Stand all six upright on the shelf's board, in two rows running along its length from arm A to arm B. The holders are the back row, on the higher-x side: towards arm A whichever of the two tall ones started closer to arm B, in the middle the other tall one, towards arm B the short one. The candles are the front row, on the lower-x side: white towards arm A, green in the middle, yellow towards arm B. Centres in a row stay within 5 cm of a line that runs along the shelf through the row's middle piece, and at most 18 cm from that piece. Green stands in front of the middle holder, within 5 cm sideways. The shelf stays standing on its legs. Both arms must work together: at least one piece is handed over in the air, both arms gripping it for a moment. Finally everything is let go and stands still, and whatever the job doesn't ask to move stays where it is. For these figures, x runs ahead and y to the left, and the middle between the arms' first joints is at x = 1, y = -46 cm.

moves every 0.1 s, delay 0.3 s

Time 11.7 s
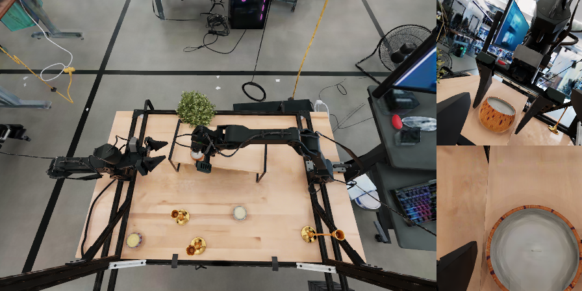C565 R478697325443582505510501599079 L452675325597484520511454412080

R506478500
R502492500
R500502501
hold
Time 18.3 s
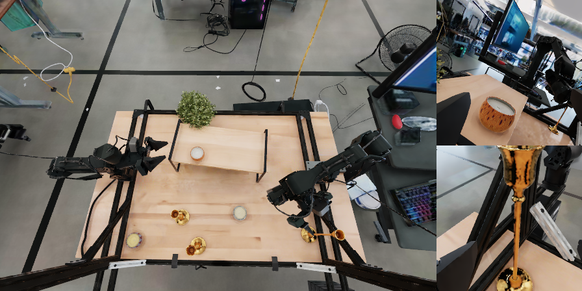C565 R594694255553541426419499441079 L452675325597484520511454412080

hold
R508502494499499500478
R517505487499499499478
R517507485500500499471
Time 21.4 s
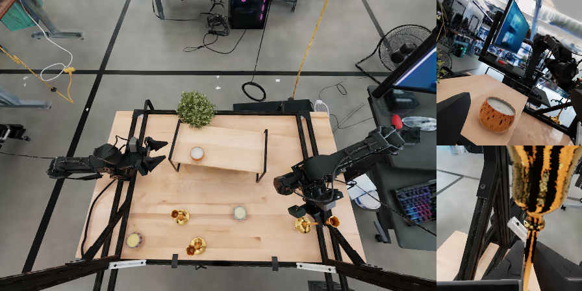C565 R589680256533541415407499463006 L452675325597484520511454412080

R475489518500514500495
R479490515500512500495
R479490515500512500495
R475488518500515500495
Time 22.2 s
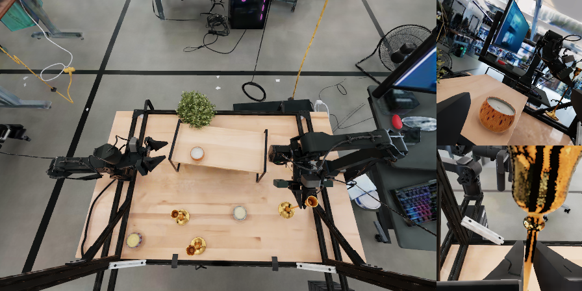C565 R570672269500541409400500499006 L452675325597484520511454412080

R479490514500512500495
R475489518500514500495
R480490515499512500495
R480490515499512500495
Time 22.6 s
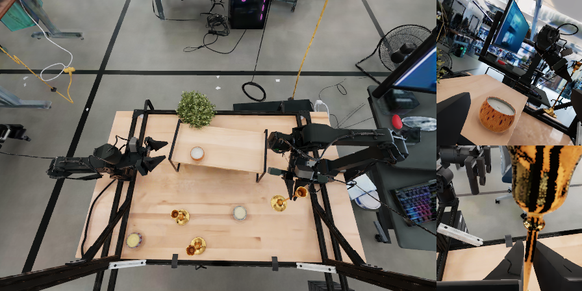C565 R562668275485541410401500516006 L452675325597484520511454412080

R475489518500515500495
R480489514500512500495
R480490514500512500495
R475487517500515501495
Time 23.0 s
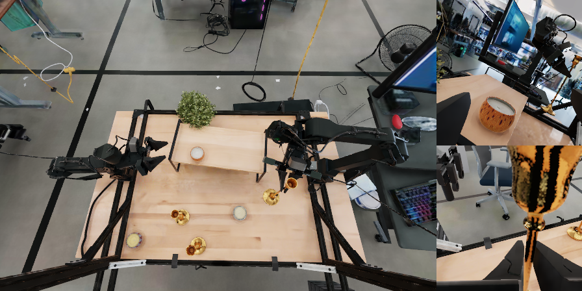C565 R553664282469540414406500534006 L452675325597484520511454412080

R479490515500513501495
R480490516500511500495
R477489519500512500495
R477489519500512500495
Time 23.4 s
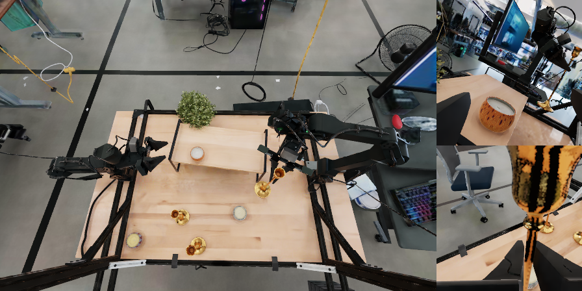C565 R544660288453540421414501551006 L452675325597484520511454412080

R477490520500511500495
R475489523500511501495
R477490522500511500495
R477491522500510500495
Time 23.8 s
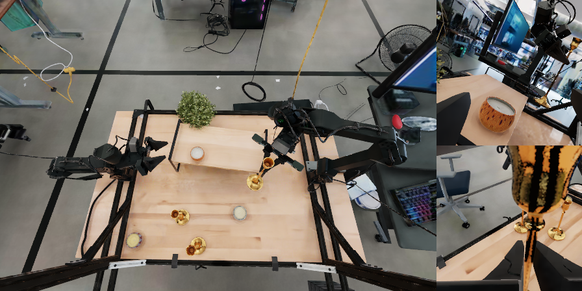C565 R535656295442541429423501564006 L452675325597484520511454412080

R475490523500510500495
R477490522500510501495
R478490522500510500495
R476490524500510500495
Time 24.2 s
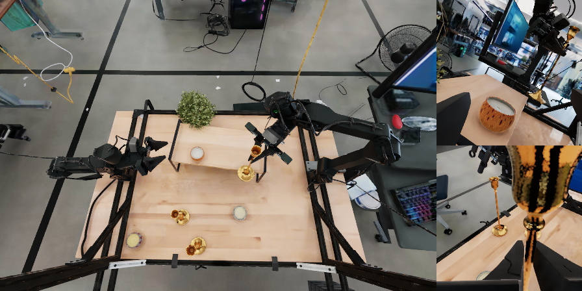C565 R526652304432541439433500574006 L452675325597484520511454412080

R477491523500510500495
R477491523499510500495
R475491525500510500495
R478491523500509501495
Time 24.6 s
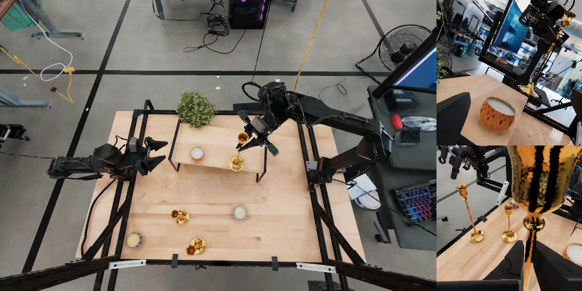C565 R516649313425541449444500583006 L452675325597484520511454412080

R478492522500509501495
R475492524500510500495
R477493523500510500495
R477495523500510500495
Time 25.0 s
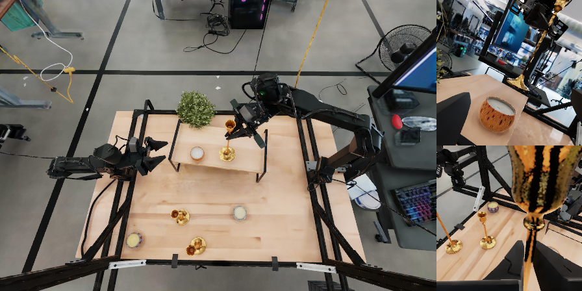C565 R507646322418541459455500589006 L452675325597484520511454412080

R476495525500510500495
R479496522500509501495
R479499522500509501495
R475502525500510500495
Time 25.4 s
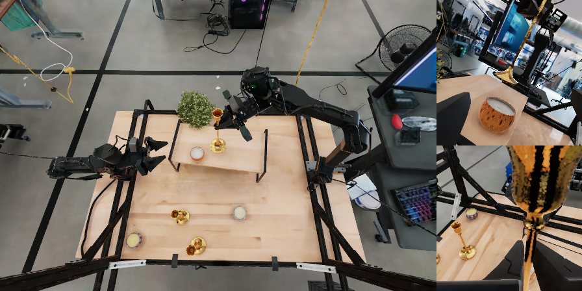C565 R497644331414541470467501595006 L452675325597484520511454412080

R479502522500509500495
R482510520500508500495
R481518519500508501495
R486515515500506500495
